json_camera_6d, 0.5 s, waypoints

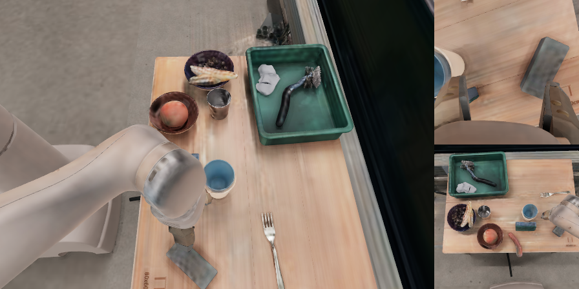R -48 174 619, 16 48 86, -29 86 -43, 105. Camera 754, 0 -45 -89
{"arm": {"position": [-0.048, 0.174, 0.619], "rotation": [0.943, 0.183, -0.277, -0.292, 0.855, -0.428], "gripper": 0.105}}

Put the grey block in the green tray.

{"arm": {"position": [-0.067, 0.268, 0.648], "rotation": [0.739, 0.430, -0.519, -0.642, 0.683, -0.349], "gripper": 0.106}}
